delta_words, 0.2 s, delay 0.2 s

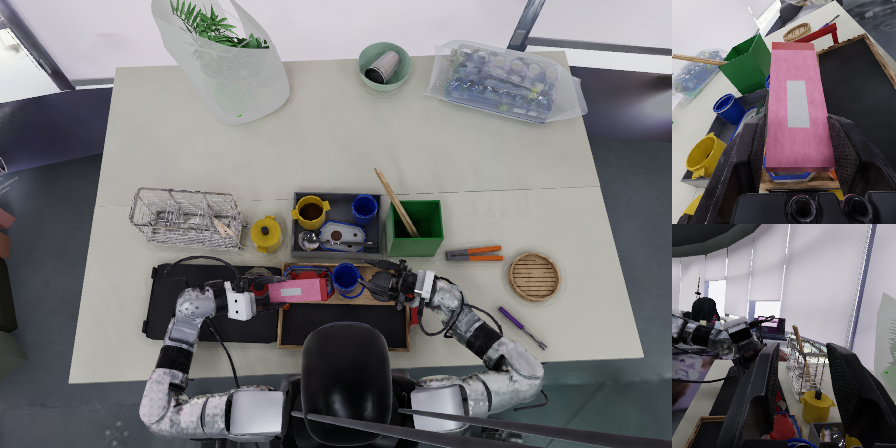R 56 886 259, -90 -37 21, 28 -12 95, 31. L -101 977 247, 94 24 23, 10 45 -89, 40. Camera 1103, 0 93 37, 100 0 0

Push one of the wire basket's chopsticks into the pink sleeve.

R left 60 down 1 away 17 cw 4 tipright 19 close 1 L left 4 down 2 tipaway 1 ccw 1 tipleft 1 close 40
